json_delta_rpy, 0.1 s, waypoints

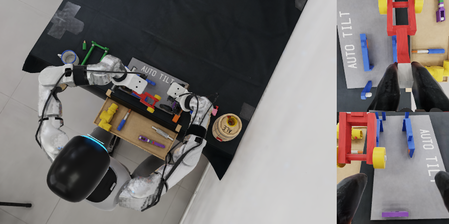R 343 -41 78, -3 79 -61, 100 3 -1, 77. L 292 73 134, -2 -32 -95, -100 -2 3, 14. Camera 101 -177 1220, 16 9 -98, 49 -87 0

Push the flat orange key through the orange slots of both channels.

{"right": {"position": {"x": 0.1, "y": 0.1, "z": 0.2}, "rotation": {"roll": 0.0, "pitch": 0.3, "yaw": 0.3}, "grip": 1.00}, "left": {"position": {"x": 23.8, "y": 11.4, "z": -15.8}, "rotation": {"roll": 4.1, "pitch": -1.4, "yaw": 0.9}, "grip": 0.00}}
